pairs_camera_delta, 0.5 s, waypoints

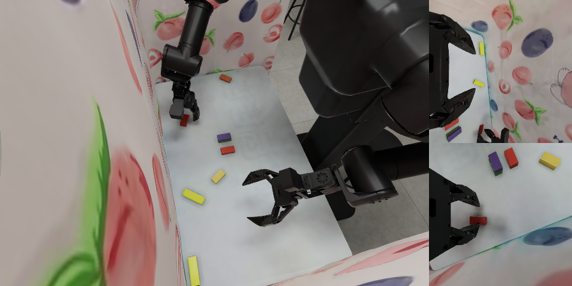R -123 -110 1119, 0 49 87, -99 -15 9, 52. L 77 179 735, -83 32 46, -9 -89 45, 95. Camera 972, 0 -48 -88

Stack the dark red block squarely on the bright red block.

R: position x=-18 y=-15 z=+9 rotation rx=+0.5 ry=+0.8 rz=+1.8 grip=-1
